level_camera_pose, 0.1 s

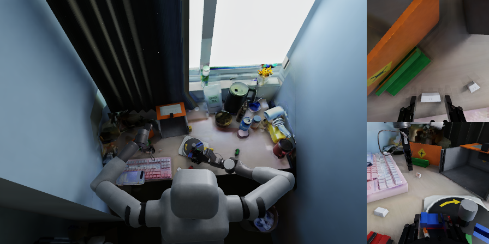R 27 1301 493, -89 26 37, 39 0 92, 41. L -265 1312 526, 1 100 7, 99 -1 -11, 51. Camera 1335, -2 87 50, 100 2 0
R507825373411526537539500592041 L434828382501600507599499489051

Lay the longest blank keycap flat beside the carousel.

R507825373411526538539500592033 L434830381502600507599499489029
